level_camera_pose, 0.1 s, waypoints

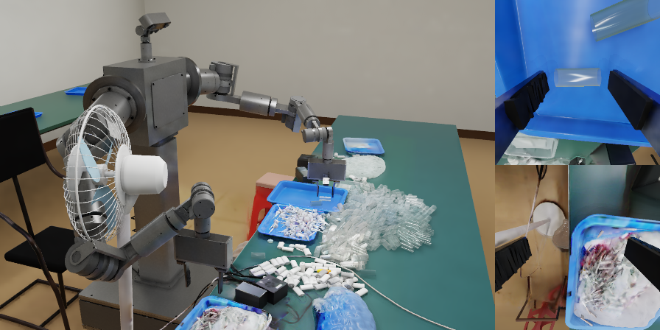R -129 817 1201, -1 100 -1, 95 0 -32, 96. L 350 857 1971, 2 99 14, -99 0 16, 59. Camera 900, 0 34 94, 100 0 0
R468704550499600499595500468096 L588714743502599514401500516059

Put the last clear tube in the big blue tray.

L586699739503599513401500516057
